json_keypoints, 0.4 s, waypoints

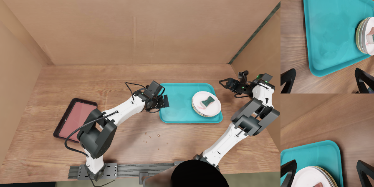R 469 -534 118, 66 37 -65, -5 -84 -54, 93. L 333 -98 123, 23 -52 -82, -4 -85 53, 93. Camera -1 37 847, 50 -2 -87, -3 -100 1
{"right": {"points": [389.5, -578.6, 195.9, 472.2, -486.3, 148.5, 466.3, -581.6, 87.7]}, "left": {"points": [305.3, -35.2, 221.8, 330.8, -146.1, 153.5, 335.5, -50.0, 93.4]}}

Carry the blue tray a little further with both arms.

{"right": {"points": [391.1, -579.7, 192.9, 472.6, -486.1, 145.3, 465.8, -581.8, 83.0]}, "left": {"points": [305.8, -33.5, 220.7, 333.1, -144.0, 152.1, 336.7, -46.7, 92.1]}}
